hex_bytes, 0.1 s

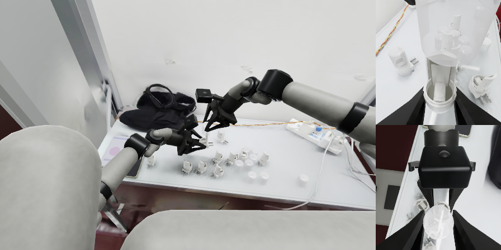R 67 442 427, -57 82 -7, -12 0 99, 31. L 58 544 432, 90 42 11, 12 1 -99, 31. Base. Camera 645, 1 72 70, 100 -1 0

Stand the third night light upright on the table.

6FA7A57C37D9806849C827FA7EB70B9088207ADC5E800800806
